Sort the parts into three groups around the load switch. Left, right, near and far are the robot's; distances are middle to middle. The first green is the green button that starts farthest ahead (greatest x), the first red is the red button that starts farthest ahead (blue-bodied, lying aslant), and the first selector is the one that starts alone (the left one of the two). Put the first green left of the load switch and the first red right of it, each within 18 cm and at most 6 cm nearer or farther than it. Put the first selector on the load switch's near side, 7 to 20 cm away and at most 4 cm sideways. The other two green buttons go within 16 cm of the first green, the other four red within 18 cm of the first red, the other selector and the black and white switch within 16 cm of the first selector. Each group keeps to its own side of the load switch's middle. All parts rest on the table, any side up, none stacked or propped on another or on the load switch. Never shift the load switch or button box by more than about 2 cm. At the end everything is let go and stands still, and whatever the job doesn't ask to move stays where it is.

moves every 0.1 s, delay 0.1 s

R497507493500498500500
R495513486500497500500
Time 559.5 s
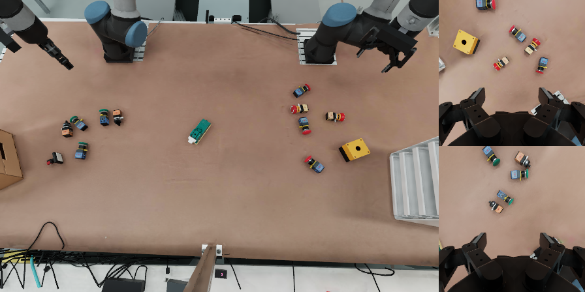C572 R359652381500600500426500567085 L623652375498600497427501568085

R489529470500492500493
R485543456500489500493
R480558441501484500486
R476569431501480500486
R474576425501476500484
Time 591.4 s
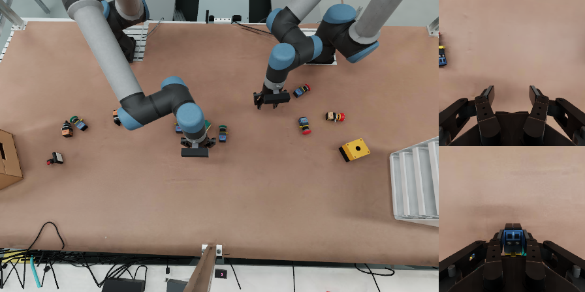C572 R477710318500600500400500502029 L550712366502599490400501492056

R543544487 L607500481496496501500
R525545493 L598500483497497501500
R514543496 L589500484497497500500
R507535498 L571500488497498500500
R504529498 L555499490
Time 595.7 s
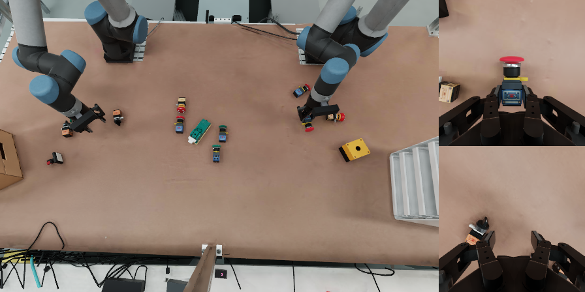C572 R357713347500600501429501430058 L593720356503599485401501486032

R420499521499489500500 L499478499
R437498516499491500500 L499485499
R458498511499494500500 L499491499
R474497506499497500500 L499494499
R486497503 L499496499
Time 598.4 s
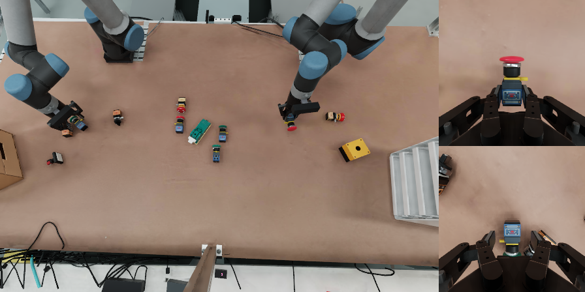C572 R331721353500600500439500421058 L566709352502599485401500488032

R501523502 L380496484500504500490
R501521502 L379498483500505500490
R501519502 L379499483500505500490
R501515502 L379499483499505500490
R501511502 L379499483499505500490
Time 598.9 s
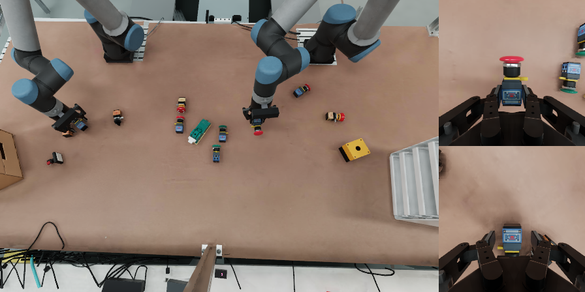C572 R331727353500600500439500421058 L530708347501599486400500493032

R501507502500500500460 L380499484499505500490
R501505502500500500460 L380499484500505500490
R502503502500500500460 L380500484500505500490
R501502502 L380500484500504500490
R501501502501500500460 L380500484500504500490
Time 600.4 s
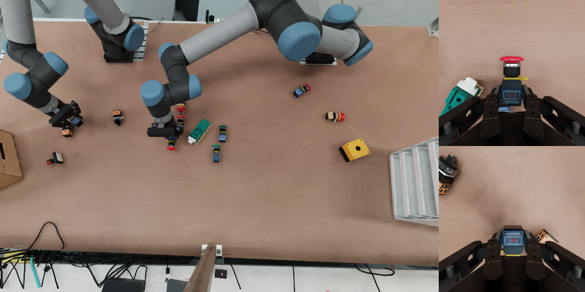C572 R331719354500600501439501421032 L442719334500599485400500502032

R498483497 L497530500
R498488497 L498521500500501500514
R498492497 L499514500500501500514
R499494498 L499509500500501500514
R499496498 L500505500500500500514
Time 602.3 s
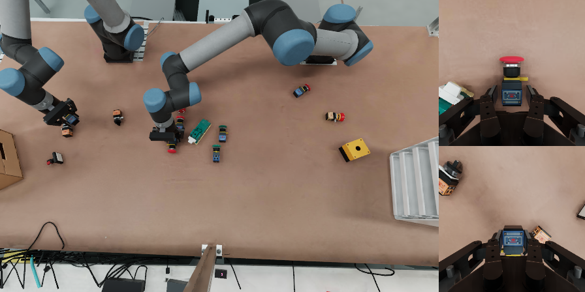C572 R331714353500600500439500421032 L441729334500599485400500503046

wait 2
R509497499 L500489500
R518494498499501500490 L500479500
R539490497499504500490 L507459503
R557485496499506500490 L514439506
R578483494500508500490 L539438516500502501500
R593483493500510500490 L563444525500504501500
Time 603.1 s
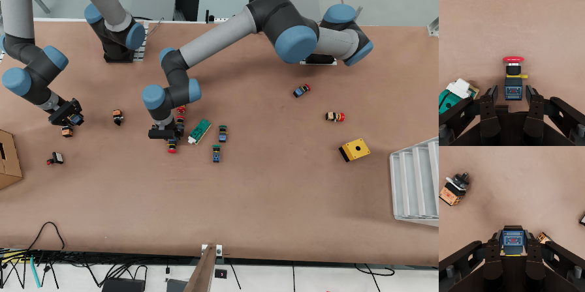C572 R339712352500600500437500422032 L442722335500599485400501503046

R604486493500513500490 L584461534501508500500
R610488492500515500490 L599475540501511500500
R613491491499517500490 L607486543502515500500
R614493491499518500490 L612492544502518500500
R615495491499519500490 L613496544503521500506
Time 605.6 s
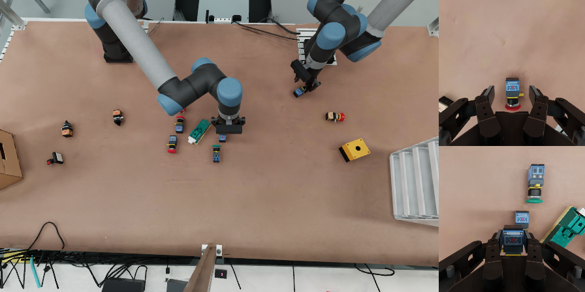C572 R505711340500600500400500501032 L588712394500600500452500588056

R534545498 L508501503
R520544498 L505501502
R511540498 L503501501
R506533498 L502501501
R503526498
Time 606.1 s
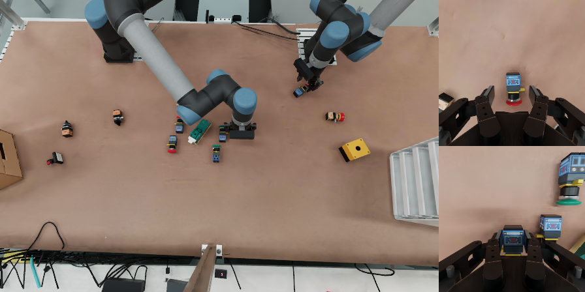C572 R515723340500600500400500502032 L591713395500600500453500588056

R502518499500500500514
R501512500500500500514
R500508500500500500514
R500505500500500500514
R500503500500500500512
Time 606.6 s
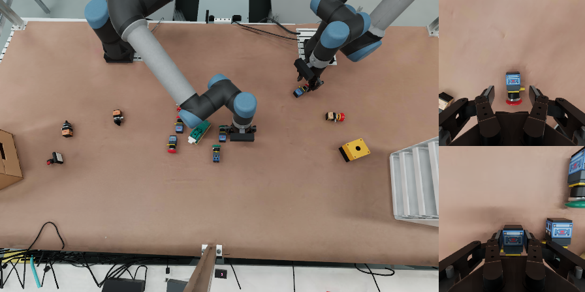C572 R516728339500600500400500502040 L591713395500600500453500588056

R500502500
hold
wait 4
R500490500 L500506501500498500500
R500480500 L499514503500497500500
R493458501 L500524503500497500500
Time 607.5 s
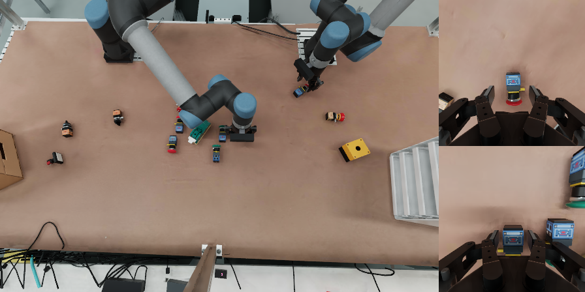C572 R516729339500600500400500502046 L591713395500600500453500588056

R486438502 L500533504500497499500
R460436507 L501534503
R434442511 L501533502
R411458516499499499500 L502530502
R396473519499498499500 L502528502
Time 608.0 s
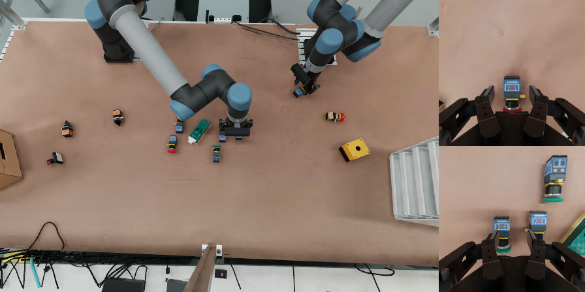C572 R508716341499600501400499502046 L590721396500600499450500587056

R389484522499497499500 L502525502
R385491523499496499500 L502522501
R383495524499496499506 L502517501
R382497524499496500506 L502512501
R382498524499495500509 L502507501501500500460
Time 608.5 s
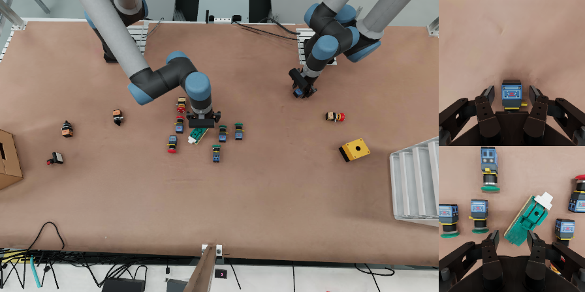C572 R475712347500600501400500499046 L590728396500600499450501587056

R382498524499495500509 L502504501501500500460
R382499524499495500506 L502502501501500500460
R382499524500495499505 L502501501
R382499524500495499500 L502500501500500500460
R383499524500495499500 L502498502500500500467
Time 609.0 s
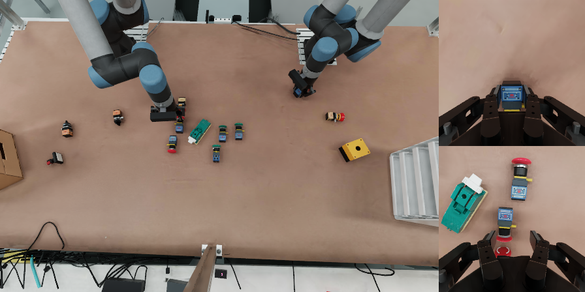C572 R439712354499600501400500494056 L590729396500600500450500587033

R383500524499495499500 L502487501500500500467
R383500524499495500500 L501477501500500500467
R384500524499495500500 L501463501
R384500524499495500500 L500452500
R392500523499496500500 L500453500
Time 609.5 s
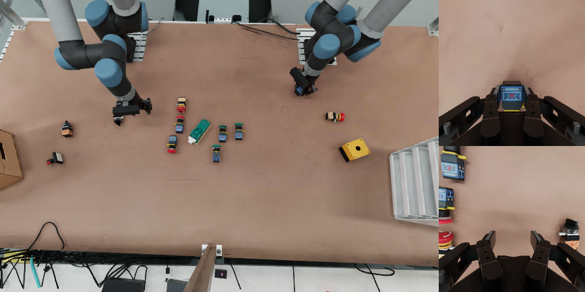C572 R403713361500600501401500489057 L591725396500600500450500587033

R401500521499497500500 L500457500
R421500517 L500469500
R438499513 L500480500
R459499509 L500488500
R475498505 L499493500
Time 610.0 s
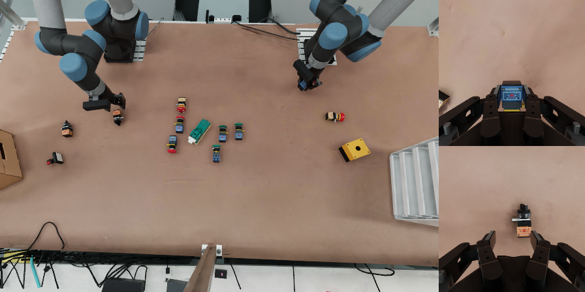C572 R376713367500600501401500486057 L591714396500600500450500587033

R486498502 L499496500
R493498501 L499497500
R496498500 L499498500
R497498500
R498498499
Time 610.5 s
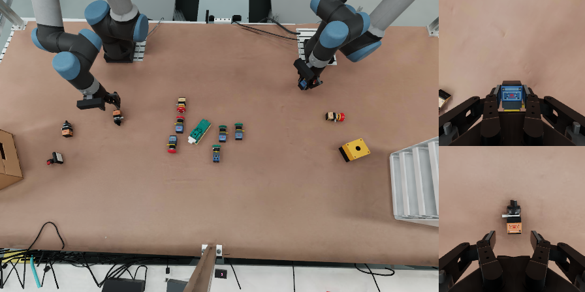C572 R372713368500600500401500486057 L591713396500600500450500587033

R499498499
hold
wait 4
R501506500500499500500 L491498498500502500490
R501511500 L482495496500504500490
R501521500500498500500 L459491492500510500490
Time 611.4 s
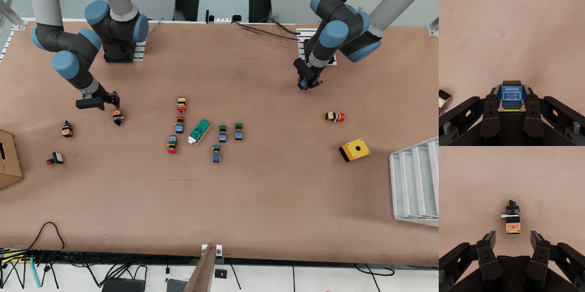C572 R371713368500600500401500486057 L590713396500600500450500587033

R501529500 L440487488500516500490
R501531501 L419485484500523500490
R501531501 L403485481500529500490
R501528502 L393489479500536500490
R500526502 L387492478500541500490
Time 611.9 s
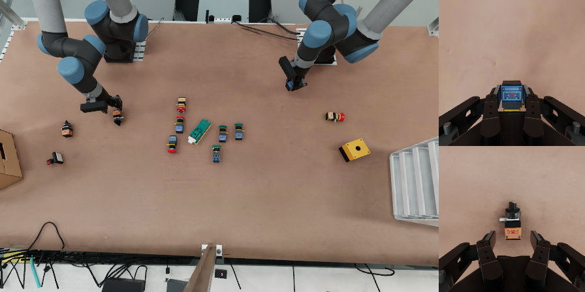C572 R371720368500600499401500484057 L572709392500600500467500594033

R500524502 L384496478500547500490
R500523502 L382498477500550500490
R501521502 L382500477500554500490
R501519502 L382501477500556500490
R501514502 L382502478500558500490
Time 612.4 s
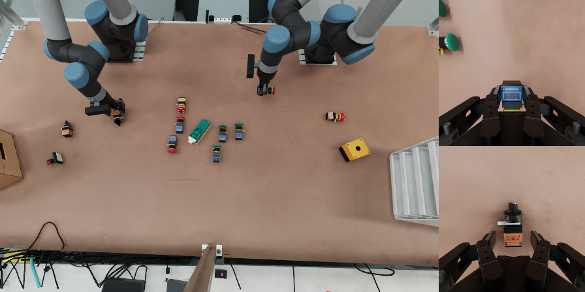C572 R371727368500600499401500484057 L537707385500600500515500599033

R500510502 L382502478500559499490
R500507502501499500460 L382502478500559499490
R500504502501499500460 L383502478500559499490
R501503502501499500460 L383502477500558499490
R501502502 L384503477500556500490
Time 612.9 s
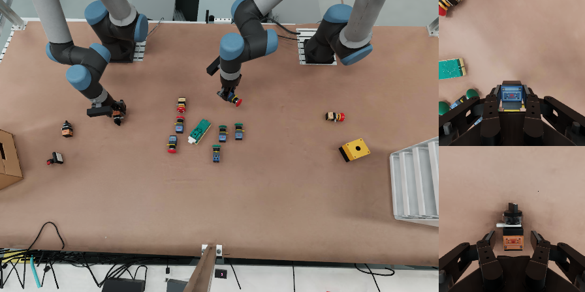C572 R371729368500600499401500484050 L501707378500600500569500572033

R501501501501500500460 L384503477500553500490
R501501501500500500470 L384503477500549500490
R501494501500500499470 L384503478500544499490
R501487501500500499470 L385503478500540499490
R501475501 L391507479500533499490
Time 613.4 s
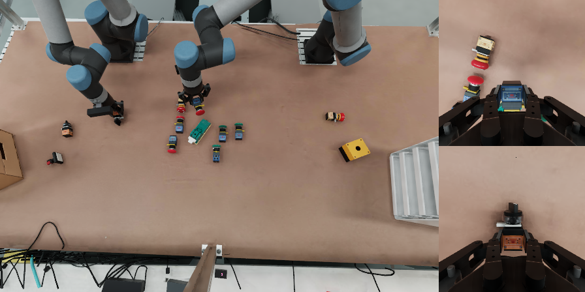C572 R371729368500600500401500483030 L466707371500600500596501527033

R500464500 L396510480500528499490
R500459499 L410521483500520499490
R499458498 L422531485500513499490
R499463498 L445542489500508500490
R499469498 L464550493500504500490
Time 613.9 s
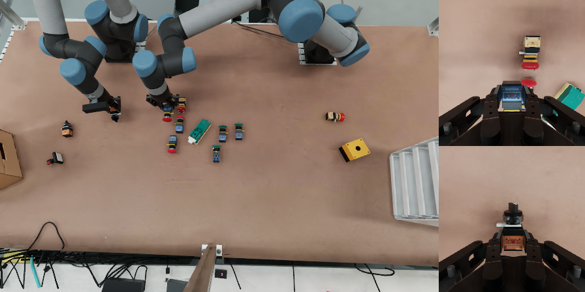C572 R371720369500600500401500483030 L435710365500600500600500500033

R499478498 L480550496
R499485498 L490547498
R499490497 L496539499
R499493497 L498532500
R500496497 L500524500501500499514
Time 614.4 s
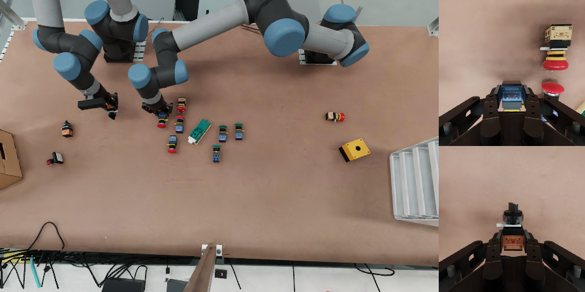C572 R371714369500600500401500483030 L428723364499600500600501498033

R500498498 L501518500501500499514
L501512500501500499514
L501508500500500499514
L501506500500500499509
L501504500
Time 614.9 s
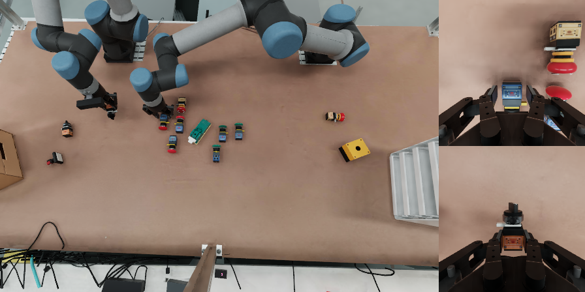C572 R371713368500600500401500483030 L428727364500600500600500498047

L501503500
L501502500
hold
hold
hold
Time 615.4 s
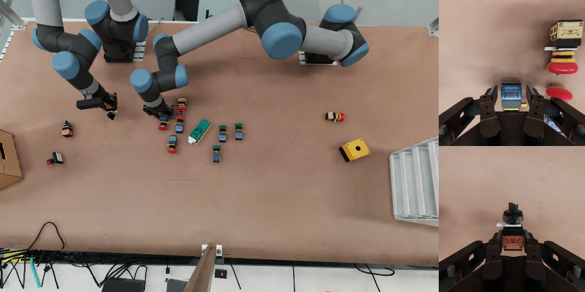C572 R371714368500600499401500483030 L428728364501600500600499498046

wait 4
L499490500
L499481500
L505461500
L511442500
L536439500500498501500
L561442499500497501500
R509497502 L584457498500493501500
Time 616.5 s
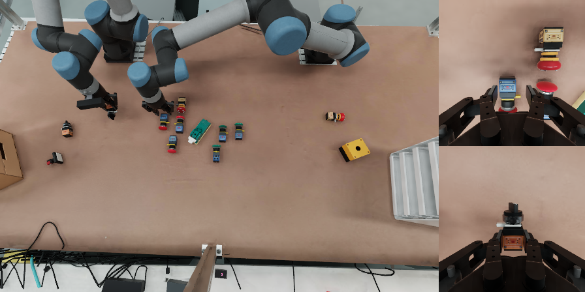C572 R371714368500600500401500483030 L432718364501600500600499498046

R517494504500501500490 L600471498500490501500
R538490508500502500490 L610483499500486501500
R556486511500503500490 L614490499500484501500
R576483515500505501490 L617495499500480501500
R591482518500506501490 L617497499500478501500
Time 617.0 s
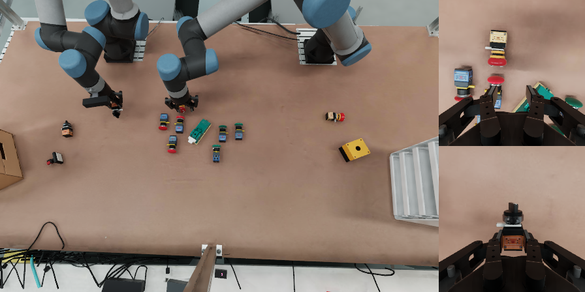C572 R379712370500600500401501485030 L460711364501600500600499509046

R601485520499507501490 L617498500500475501505
R607487521499507500490 L617498500500473501505
R611491522499507500490 L617498500500471501507
R613494522499508500490 L617498500499470501507
R614496523499508500490 L617499500499469501500
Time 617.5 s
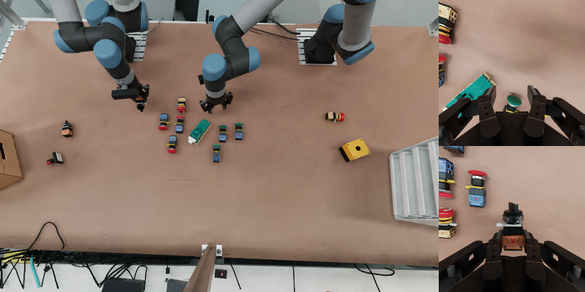C572 R409709376500600500400500491030 L495711363501600500594499534051

R614497523499508500490 L617499500499468501500
R613499523500507500490 L617500500500467501500
R612499523500507500490 L617500500500466501500
R606504522500506499490 L617500500500466501500
R601508521500505499490 L617500500500466501500
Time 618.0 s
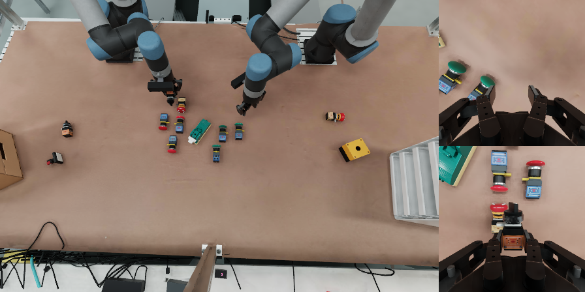C572 R443708383499600500400499499030 L530711363501600500578499563054

R587520518500503499490 L616500500500467501500
R575530515 L616500500500467501500
R553539510 L616501501500468501500
R536546506 L616501501499469500500
R521544503 L616501501499471500500
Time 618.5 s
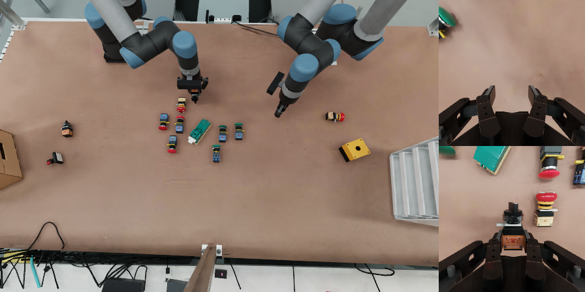C572 R467715389500600501400500502030 L565712363500600501552499586054

R512541500 L616501501499473500500
R507533499 L615501501499476500500
R503527499 L615501501500478501500
R502519500500500500514 L605501502500481501500
R501513500500500500514 L596501502500484501500
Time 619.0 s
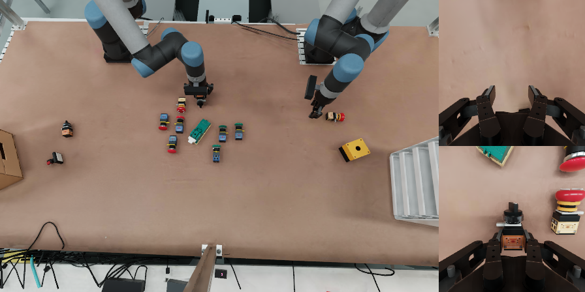C572 R471726389500600500400500502030 L600712362501600500526499596054

R501508500500500500514 L577500502500488501500
R501504500500500500514 L560500502499491500500
R501503500500501500512 L540499501499494500500
R500502500 L524499501499496500500
L513499501
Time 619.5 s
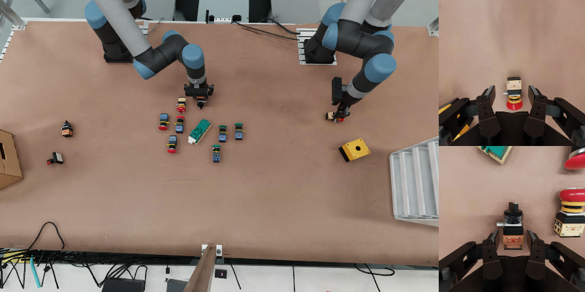C572 R471729389500600501400500502044 L622713363500600501514499599054

L507499501
L504499501
L502499500
hold
hold
